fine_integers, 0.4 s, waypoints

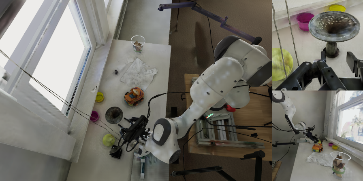R 557 213 56, 70 -51 -49, -58 -81 1, 43. Camera 464 476 974, 3 -45 -89, -100 -6 -1
55695,21300,5570,23540,-7486,13636,4314

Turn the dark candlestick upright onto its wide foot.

55600,21492,5198,23710,-7516,13726,4356
